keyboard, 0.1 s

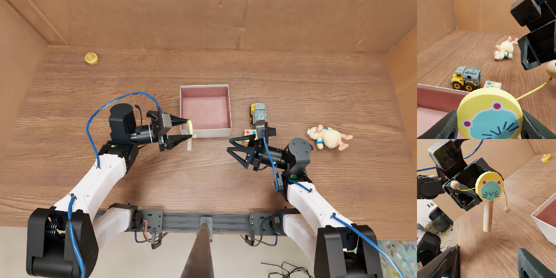R 80 637 197, -96 5 27, 24 61 75, 48. L -60 628 248, 96 16 22, 22 -3 -97, 48. Camera 843, 1 95 32, 100 -1 0

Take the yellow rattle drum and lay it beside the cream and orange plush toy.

R> a4 q2 x1 L> d5 r6 s1 i2 e1 l1 x42
